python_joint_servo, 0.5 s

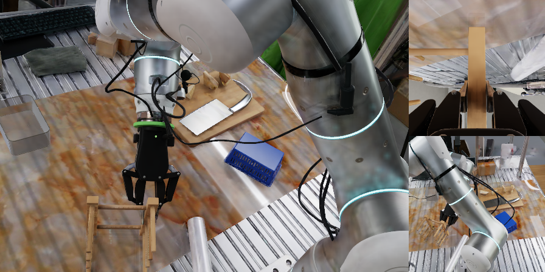R joints 52 -43 -50 100 50 -18 13, 307 186 100, -72 36 -60, -46 -89 1, 22. Camera -22 478 804, 47 -54 -70, -55 -80 24
arm.servo_j([0.905, -0.749, -0.877, 1.749, 0.871, -0.319, 0.221])
arm.gripper.move(0.022)

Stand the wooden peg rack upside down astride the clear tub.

arm.servo_j([1.130, -0.591, -0.977, 1.621, 0.689, -0.197, 0.389])
arm.gripper.move(0.000)
